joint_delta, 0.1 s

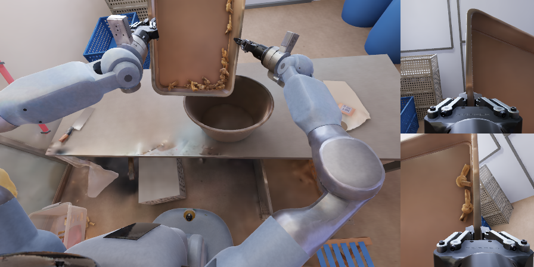R joints -135 -43 92 52 133 -17 -30, 822 -284 922, 80 59 -13, 43 -71 -56, 12. L joints 108 73 -88 -83 -134 -1 -49, 767 20 1063, 99 -5 -15, -6 -100 -8, 11. Camera 155 -218 1380, 44 13 -89, 5 -99 -12

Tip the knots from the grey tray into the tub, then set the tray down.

R492511506504504524488488 L503505494496527495491489
